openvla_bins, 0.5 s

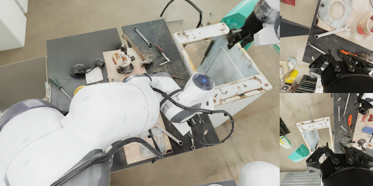R 376 -186 668, -1 31 95, -99 12 -5, 49. L 193 125 816, 1 48 88, -60 -70 39, 33. Camera 843, 0 -46 -89

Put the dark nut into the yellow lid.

128 129 128 128 129 128 138 128 132 135 128 128 128 95
